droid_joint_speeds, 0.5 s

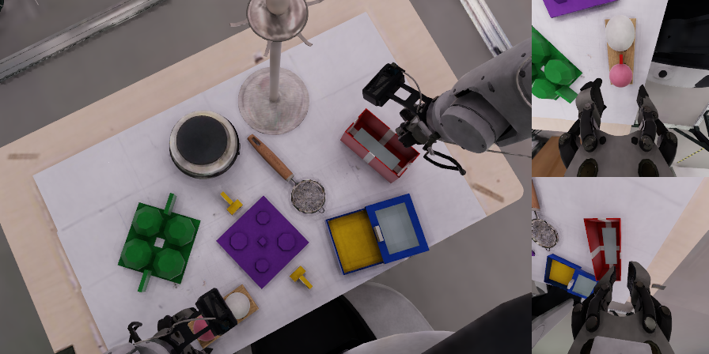R joints 27 -56 -87 -105 38 9 -4, 340 -327 110, 24 9 -97, 34 -94 0, 20. L joints 60 -29 -11 -114 65 -17 -41, 185 183 76, 3 -30 -95, -99 -12 0, 57. Camera 230 20 1024, 16 -8 -98, -46 -89 0

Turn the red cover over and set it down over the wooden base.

[-0.33, -0.06, 0.15, 0.27, 0.04, -0.02, -0.04, 0.84, 0.00, 0.00, 0.00, 0.00, 0.00, 0.00, 0.00, 0.53]
